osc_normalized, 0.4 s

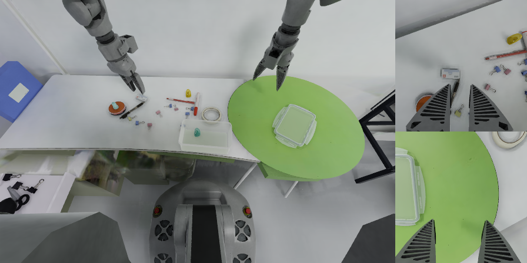R 635 -291 110, 9 -6 -99, 60 80 0, 106. L 600 300 99, 9 -9 -99, -41 -91 5, 43. Base. Head 0 57. Camera 45 25 607, 54 0 -84, 0 -100 0

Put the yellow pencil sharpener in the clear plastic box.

[0.000, 0.000, 0.000, 0.000, 0.000, 0.000, -0.79, 0.129, -0.622, -0.008, -0.114, -0.065, 0.402, 0.26, 0.000, 0.000, 0.000, 0.000, 0.000]
